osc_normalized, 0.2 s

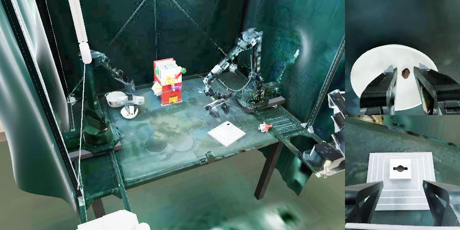R -157 -163 95, -68 -20 -71, -28 96 0, 55. L 163 255 17, 0 0 -100, -32 -95 0, 23. Camera -1021 484 936, 73 -30 -62, -38 -93 0

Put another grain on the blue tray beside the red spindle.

[0.000, 0.000, 0.000, 0.000, 0.000, 0.000, -0.99, 0.001, -0.004, 0.000, 0.001, 0.003, -0.007, 1.00]
